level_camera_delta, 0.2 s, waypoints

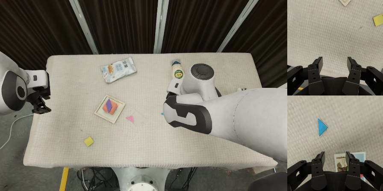R 172 779 283, 0 100 0, 44 0 90, 44. L -415 682 271, 0 100 0, 28 0 -96, 51. Camera 850, -1 91 41, 100 1 0

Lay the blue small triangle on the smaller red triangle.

R479501499 L500500500500500500500
